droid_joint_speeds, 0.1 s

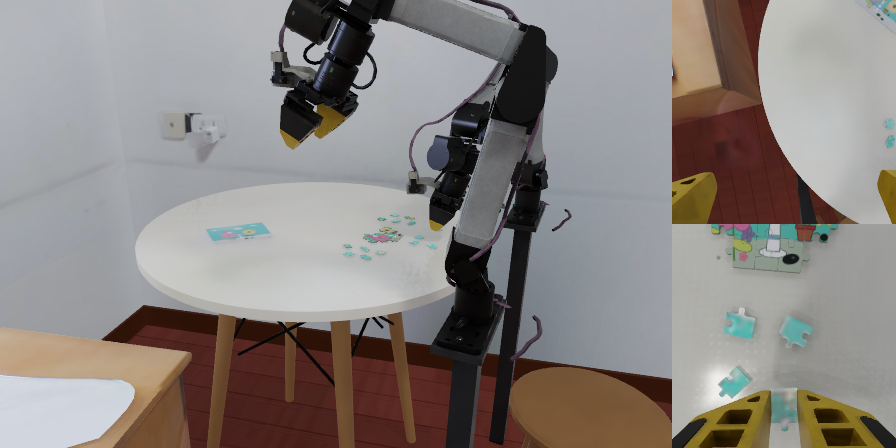R joints 68 97 58 -39 15 59, 161 -23 40, 31 8 -95, 13 -99 -4, 14. L joints 13 78 98 -82 5 10, 282 360 301, 46 2 -89, 3 -100 -1, 94. Camera -147 1131 472, 41 -84 -35, -90 -44 0

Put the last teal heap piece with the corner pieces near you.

[-0.01, 0.09, -0.01, 0.03, -0.01, -0.01, 0.88, 0.00, 0.00, 0.00, 0.00, 0.00, 0.00, 0.00]
